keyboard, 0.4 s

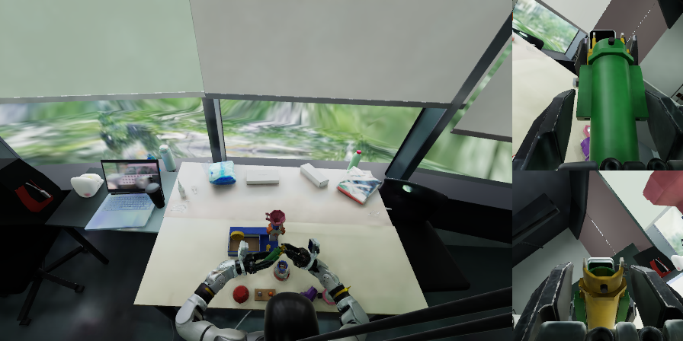R 108 801 381, -82 -50 26, -8 56 82, 41. L 58 826 360, 96 -17 21, 8 -56 -83, 49. Camera 1016, 0 71 70, 100 0 0

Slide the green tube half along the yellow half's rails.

R> w1 x9 L> d11 r8 w6 x43
